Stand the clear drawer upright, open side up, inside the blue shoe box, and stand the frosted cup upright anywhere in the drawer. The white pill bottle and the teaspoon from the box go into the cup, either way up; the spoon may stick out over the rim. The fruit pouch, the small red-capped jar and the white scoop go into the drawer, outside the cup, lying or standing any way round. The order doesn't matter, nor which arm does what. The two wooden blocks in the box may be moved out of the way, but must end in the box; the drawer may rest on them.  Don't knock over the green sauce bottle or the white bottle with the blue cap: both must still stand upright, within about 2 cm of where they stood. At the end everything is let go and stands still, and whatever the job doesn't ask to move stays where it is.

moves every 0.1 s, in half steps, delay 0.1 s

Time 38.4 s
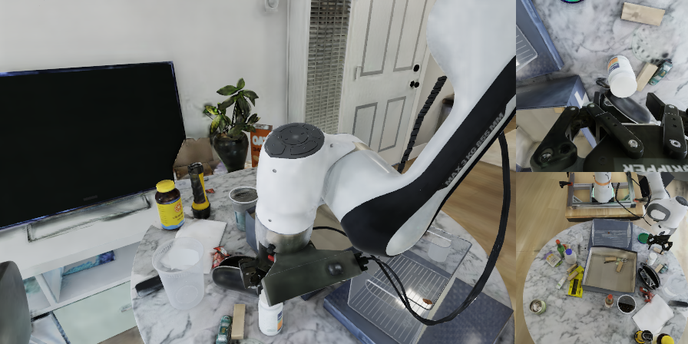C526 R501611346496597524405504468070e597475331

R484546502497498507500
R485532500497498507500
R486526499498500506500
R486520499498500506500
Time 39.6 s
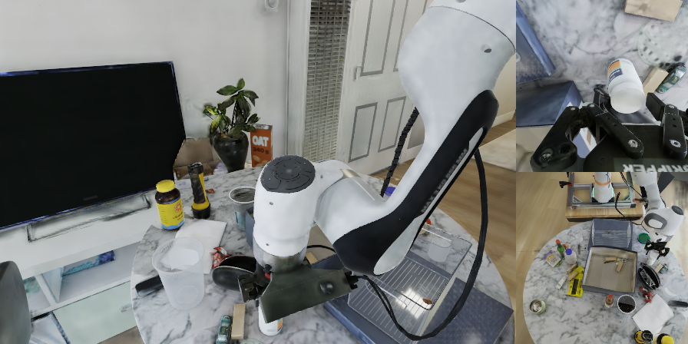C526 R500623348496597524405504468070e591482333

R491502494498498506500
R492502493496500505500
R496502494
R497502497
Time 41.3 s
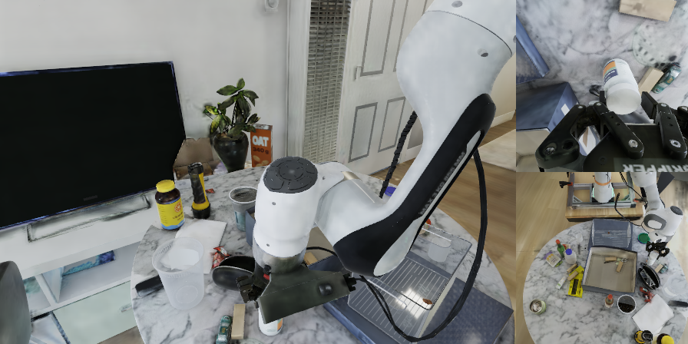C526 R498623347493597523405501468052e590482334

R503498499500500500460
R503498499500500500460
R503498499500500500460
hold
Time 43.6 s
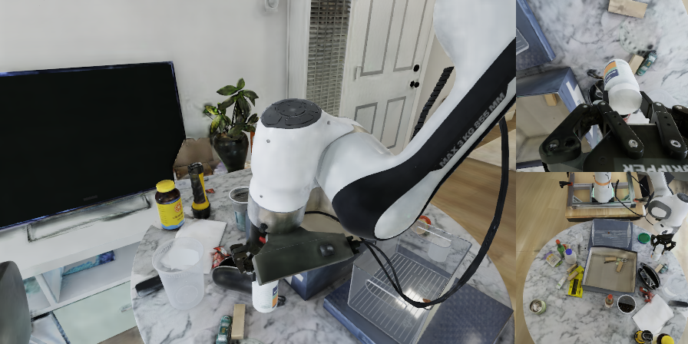C526 R495601347490597522406499466047e600472329

R442400533502470494490
R423430538500472496490
R414456539500474496490
R403478539498474495490
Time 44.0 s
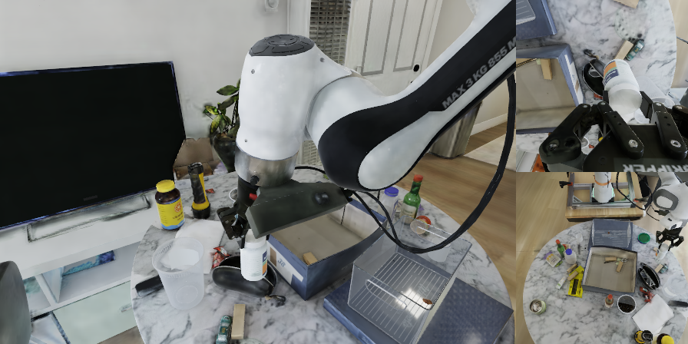C526 R489584350488597523411500454047e604469327

R394494540498474495490
R390502540495476496490
R384508542495476496490
R382510544497476497490
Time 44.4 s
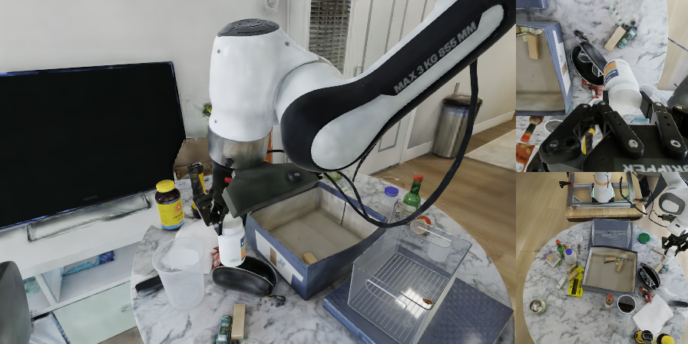C526 R478580355485597521417500444047e598474331

R382510542498476495490
R386512539498478495490
R395512538498480495490
R406512536499482497490
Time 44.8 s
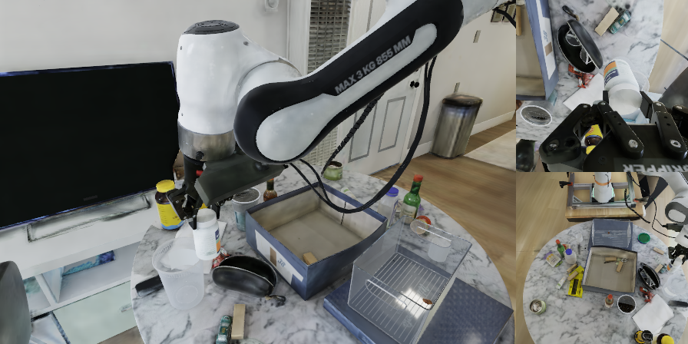C526 R464580360484597519424500435047e590483335

R420512535499486497490
R434512532500488496490
R443510529500490496490
R450508528500492496490
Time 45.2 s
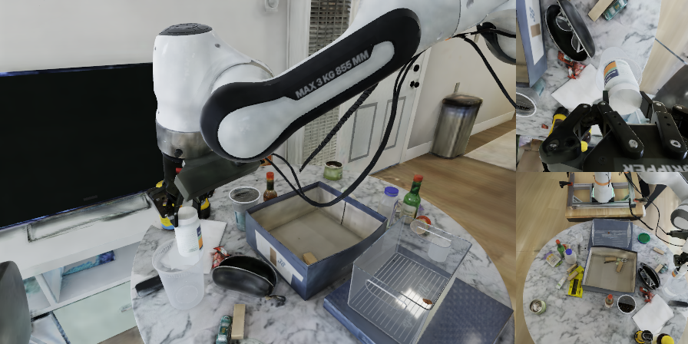C526 R455581362483597517429500430047e584492336

R457508526501492498490
R462510526501494498490
R468510526501494498490
R471510525500494496490
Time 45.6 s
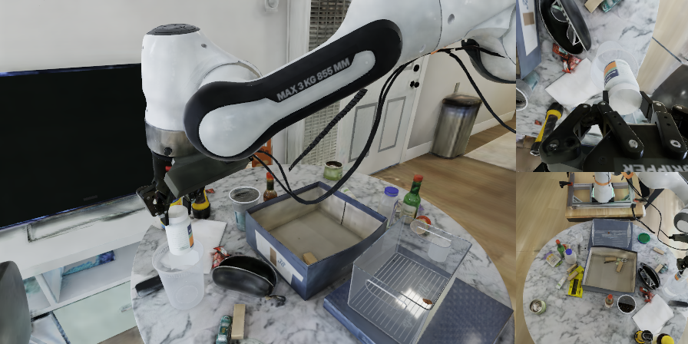C526 R450581363482597517431500428047e580497336

R473510524500496496490
R479510522
R484510519
R488510519
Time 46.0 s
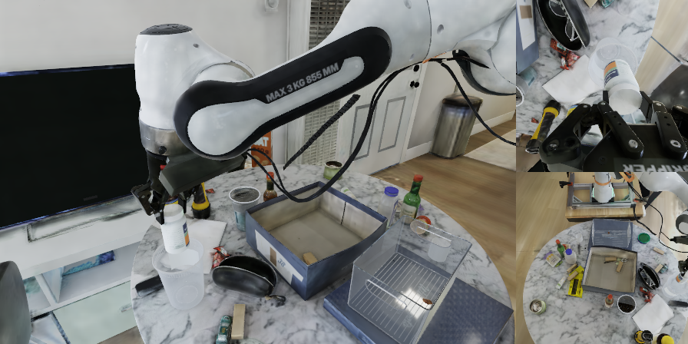C526 R448581364482597516432500427047e578501336

R493510519
R489504517
R487494516
R488484515
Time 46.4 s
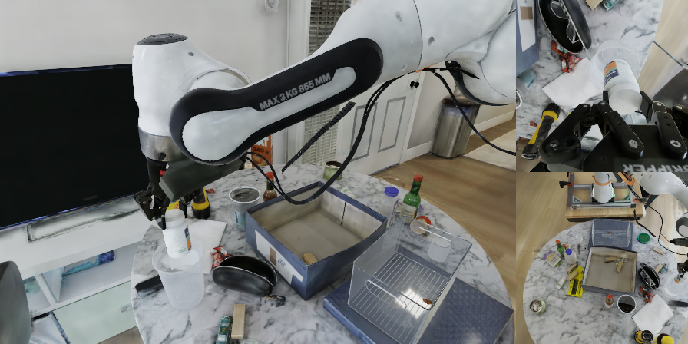C526 R448584365485598516433501426047e577504336

R491480512
R496484505
R499490502
hold
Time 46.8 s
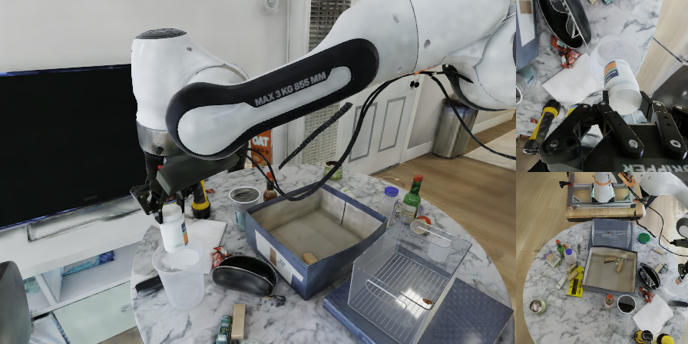C526 R446582367483597516432500426047e576505336

R504502500
R504502500
R504502500
R504502500
R504502500
R504502500
R504502500
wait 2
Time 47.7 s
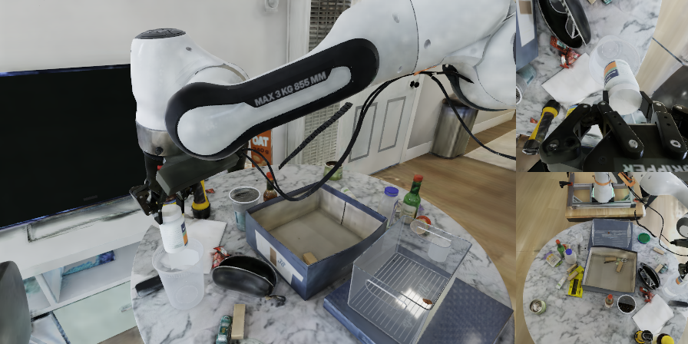C526 R446582366483597516433501426047e576505336

R501496503
R501496503
R501496503
R503522497
R503546493
R503574493
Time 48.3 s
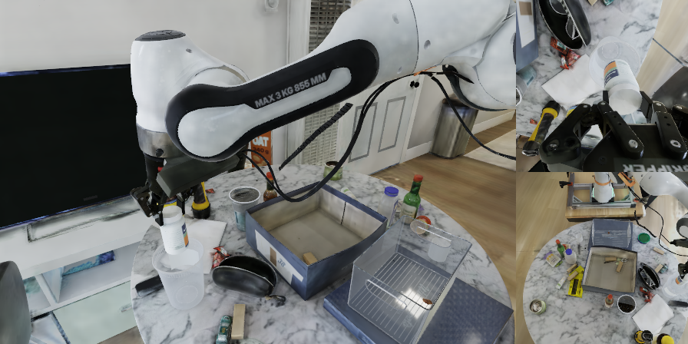C526 R447584366484597516433501426047e576506336

R500592496
R496586500
R492590503
R488588504
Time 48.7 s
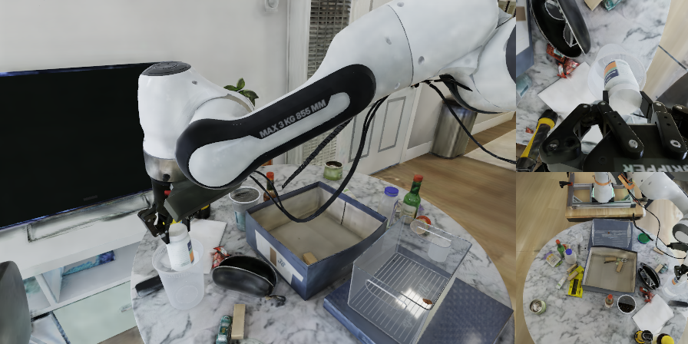C526 R449595365485598516433502426047e576507337

R488580504
R486572503
R484562502
R483550500
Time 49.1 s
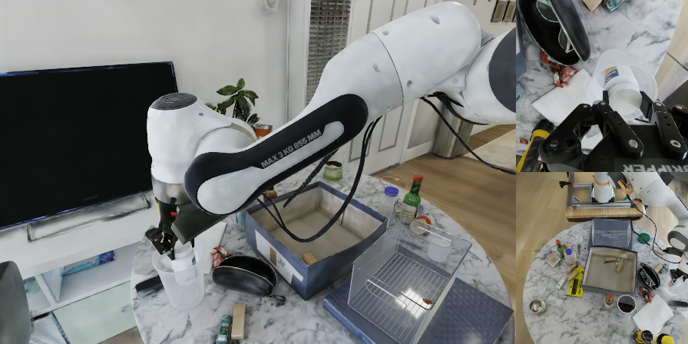C526 R449606365485598515433501426047e574512338

R483540500502500505490
R480532501504502506490
R480528501504502506490
R482528502
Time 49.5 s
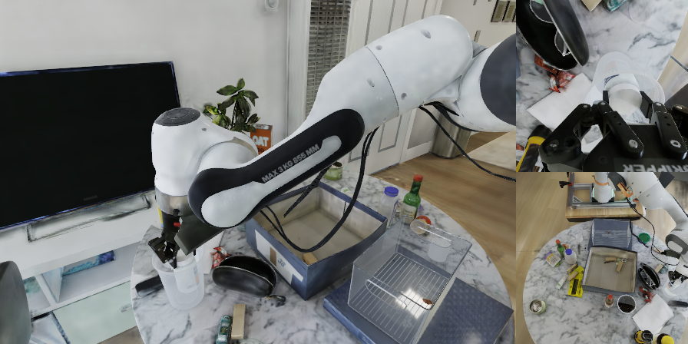C526 R449611365485598515433501426047e574514338

R483528500
R483528500
R482526502
R482522502
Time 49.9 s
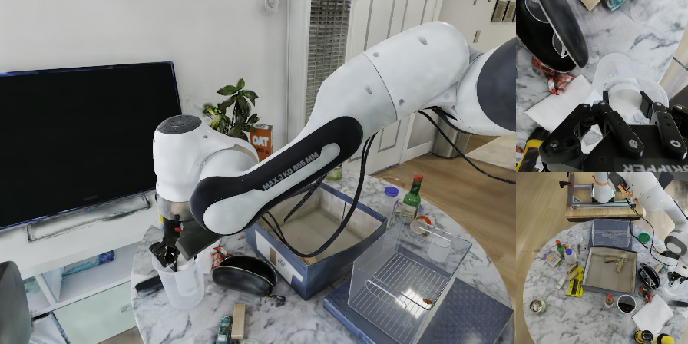C526 R449614365484598515433501426047e573515338

R482516502
R482512502
R480508501
R480508501503502503514
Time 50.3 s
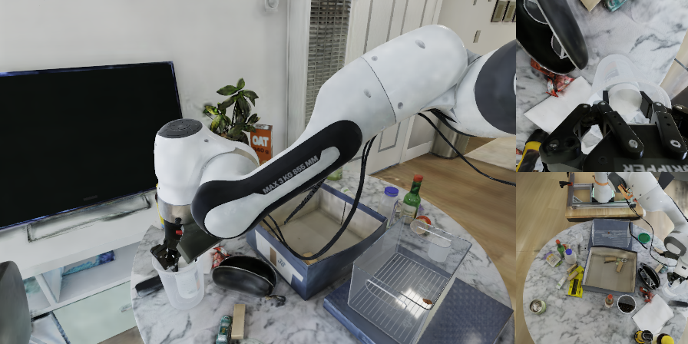C526 R449615365484598515433501426047e573516338

R482508502503502503508
R482508502503502503508
R486506503
R490506503
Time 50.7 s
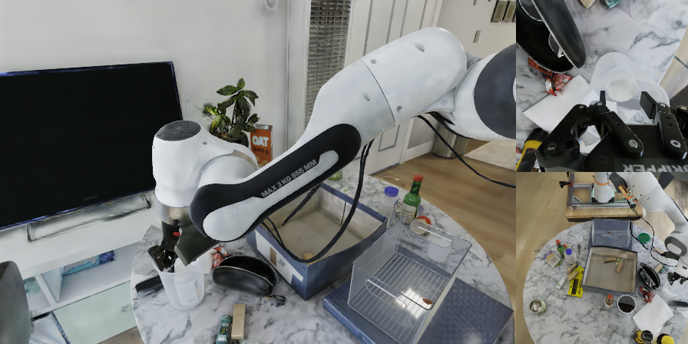C526 R448616365483597516433501426055e573517337

R494504504
R499502504
hold
hold
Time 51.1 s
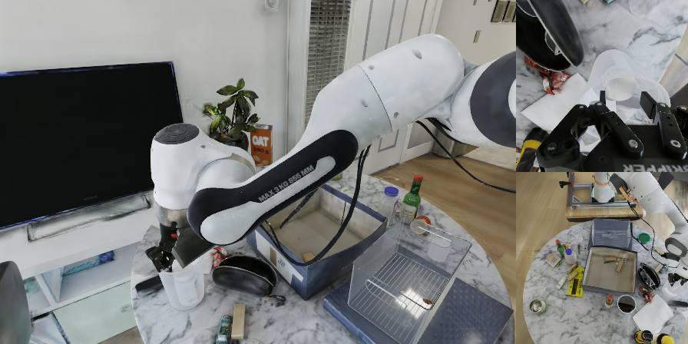C526 R447617365483597517432501426055e572519337

R503498499
R503498497
R503498497
R503498497
R503498497
R503498497
R504498500
R504498500
R504498500
R504498500
R504500500
R504500500
R504498500
R504498500
R504500500
R504472500
R504444500
R511406500498506499500
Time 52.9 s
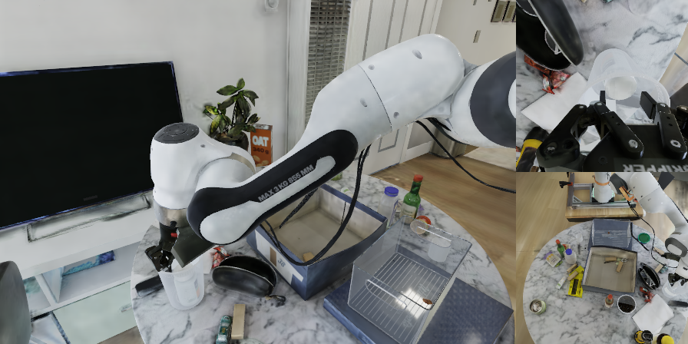C526 R446615365482597517432501426055e572518337

R518380498494514498500
R545394505493526497500
R571418511488536497500
R578452514488536497500
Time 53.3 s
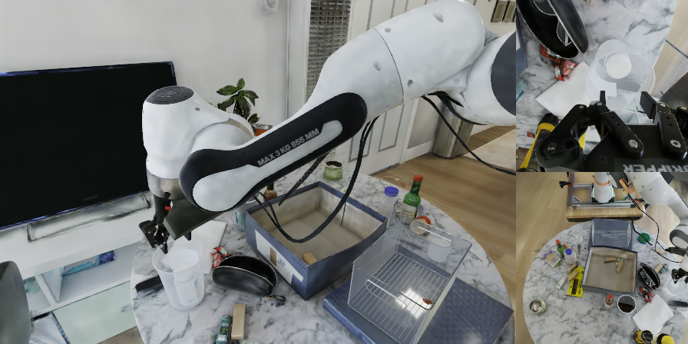C526 R447600367483597519428501431055e575510336

R594480518488538497500
R601496521488542497500
R595502516489538500500
R594504518490540503500
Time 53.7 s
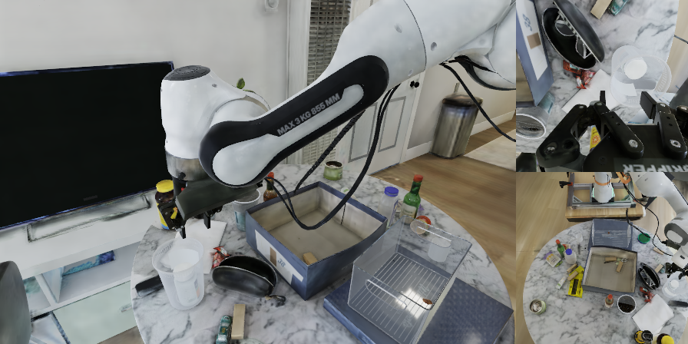C526 R459596371489598518417500444055e581499339

R596506519490542505500
R586506517490538505500
R588508517490540505508
R590508518491542505508
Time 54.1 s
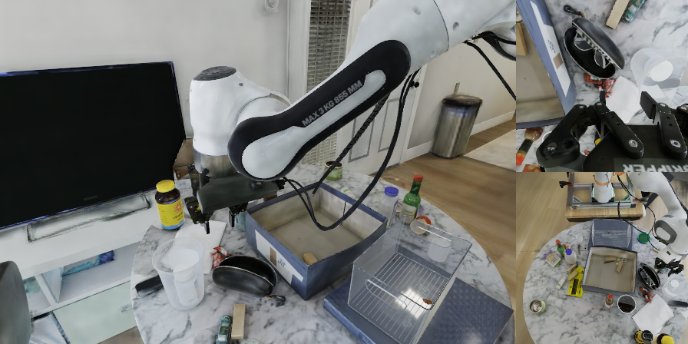C526 R472597376493598516408500460056e587491340

R580508514491538505506
R582508515491540505506
R584508516491542507506
R575506517491538507505
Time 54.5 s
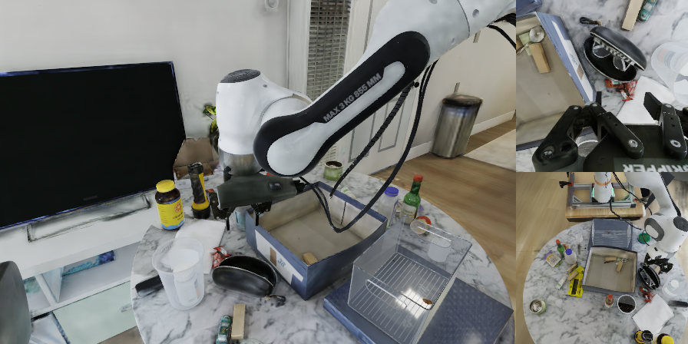C526 R484600380496599514403500478067e592485341

R579506518491540507506
R583508520491542507506
R573506516493538508506
R575506517493540508500
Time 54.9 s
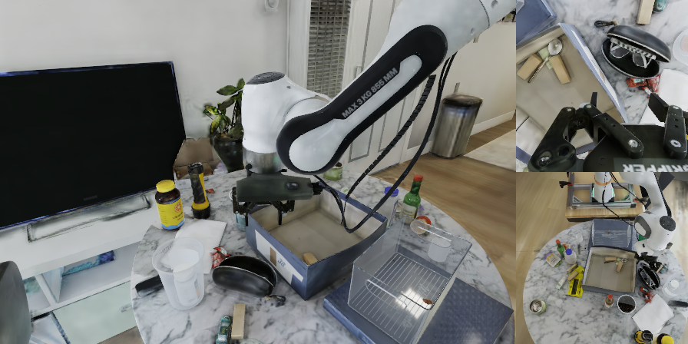C526 R497602384499599512400499496076e597480341

R577506517493542508500
R569504516493538508500
R572506520493540506500
R574506520493542508500
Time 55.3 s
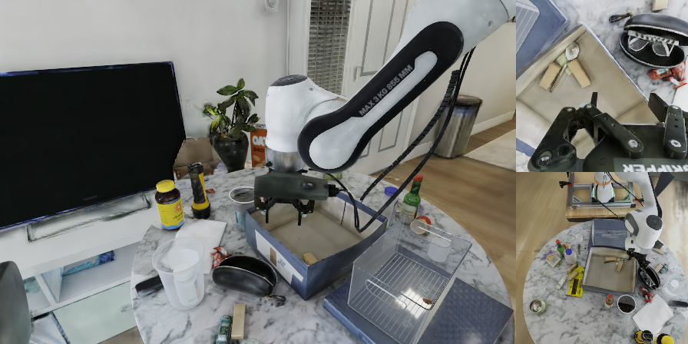C526 R510604388501600509401499514075e602476341

R565506519493538508500
R569506521493540508500
R572506524493542506500
R565504521495540507500
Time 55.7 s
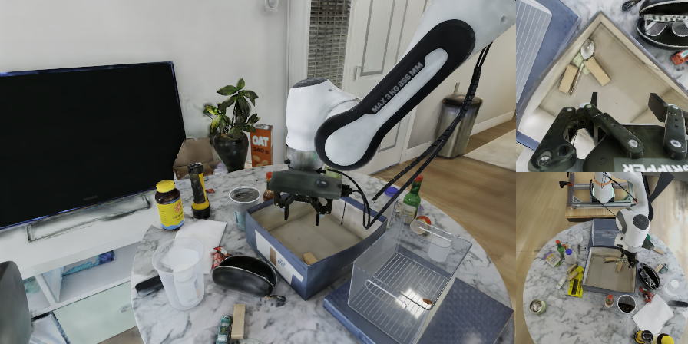C526 R522607392502600506405501531075e606473341

R561504520495538507500
R554502517494536509500
R547502516494532509500
R539500515497528507500
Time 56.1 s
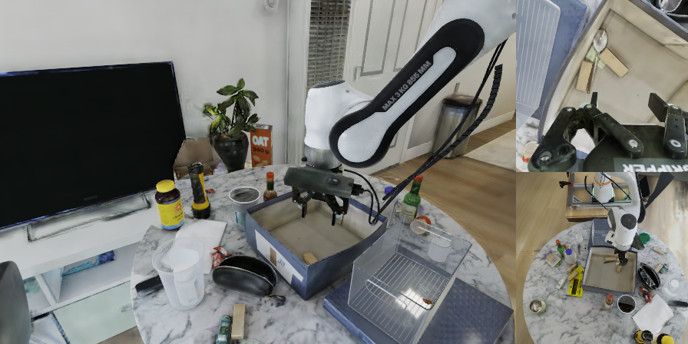C526 R533609395504600502412502547075e609471341

R523498511499522508500
R513496510499520508500
R508496507499518508500
R507496509500518506500
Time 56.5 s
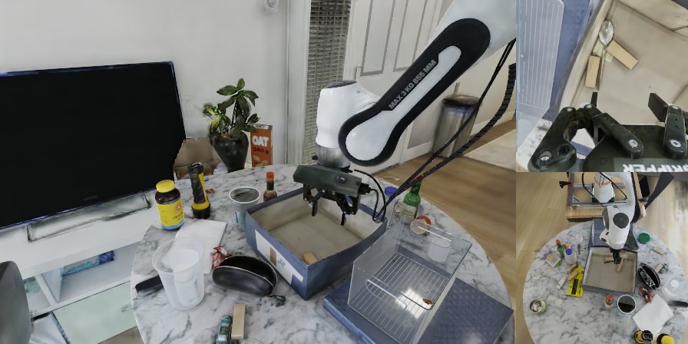C526 R540610397503600501416502554075e611470341

R507496509500516506500
R505496510500516506500
R503496510499514508500
R505496510499514508500
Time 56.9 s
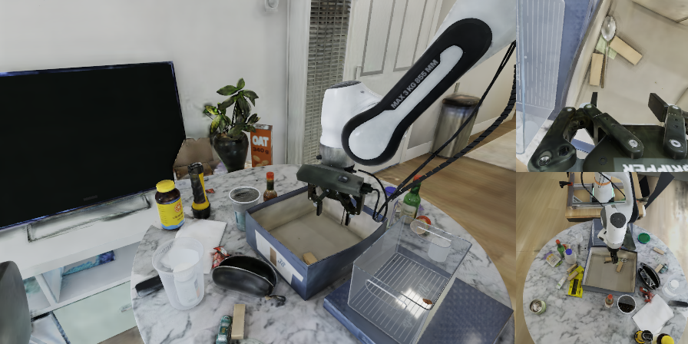C526 R543610398504600500419503559075e612470341

R499496508501512509500
R494494509502510507500
R490494505502508507500
R485492505502506507500
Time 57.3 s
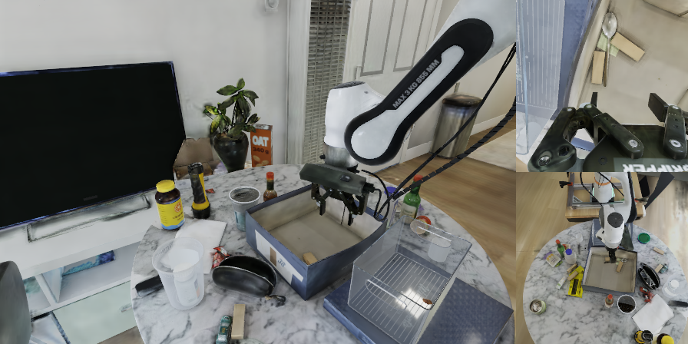C526 R545611399503600499421503561075e613469342

R485492505502506507500
R485492505502506507500
R488494502500506504500
R493496502
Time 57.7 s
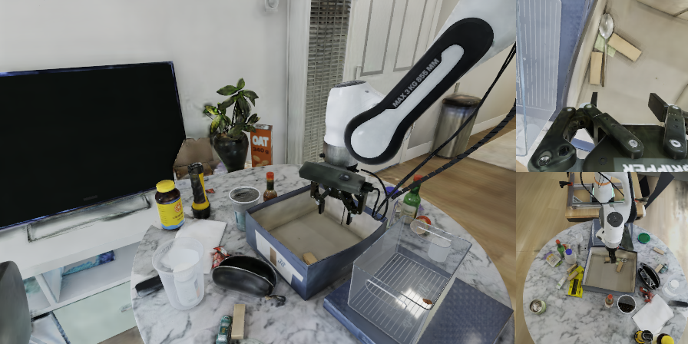C526 R544610399502600500422501562075e613469341

R496498500
hold
hold
hold
